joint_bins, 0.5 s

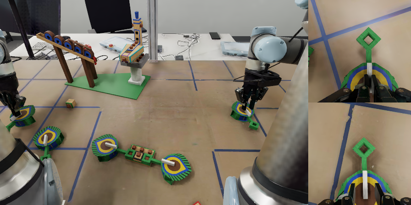R joints 72 -72 109 -115 -98 152, 491 -429 65, -26 -5 -97, -20 98 0, 33. L joints -58 -102 -116 -61 102 230, 427 547 83, -24 8 -97, 32 95 -1, 7. Camera -67 -31 587, 74 2 -67, 2 -100 -1

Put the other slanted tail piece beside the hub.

127 129 129 127 129 127 1 128 128 128 128 128 128 1
